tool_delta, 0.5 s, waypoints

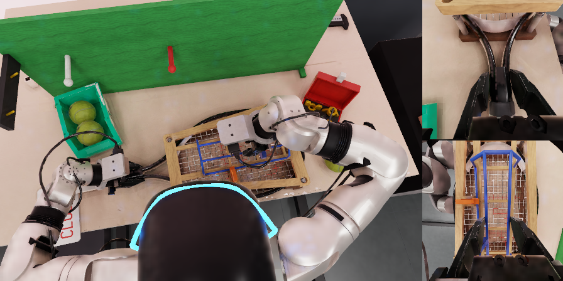R 74 577 180, -32 95 -6, -20 -1 98, 43. L -185 667 127, 74 66 15, 20 0 -98, 31. Camera 692, 0 95 31, 100 0 0

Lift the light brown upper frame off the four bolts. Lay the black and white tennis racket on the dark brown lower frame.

R498499502500500501457 L500500500500500500469
